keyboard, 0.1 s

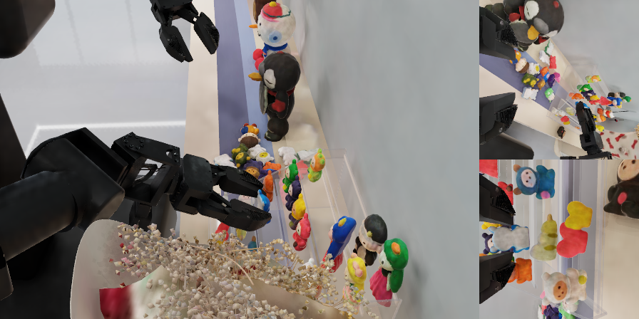R 42 582 545, 86 49 12, -13 -2 99, 40. L -84 495 916, 49 56 -67, -81 0 -59, 48. Camera 681, 0 66 75, 100 0 0

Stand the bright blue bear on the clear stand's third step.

R> f3 x7
